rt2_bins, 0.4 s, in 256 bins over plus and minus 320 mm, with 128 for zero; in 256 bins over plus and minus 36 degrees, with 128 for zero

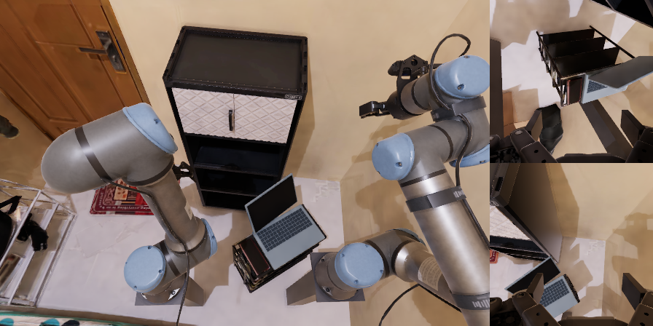R 370 -361 1276, 47 -1 -88, 0 -100 1, 87. L 353 251 835, -26 -55 -80, 50 -78 38, 88. Camera -137 40 1870, 51 -3 -86, -2 -100 2

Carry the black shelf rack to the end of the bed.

0 128 128 128 128 128 128 1 126 119 91 124 166 147 0
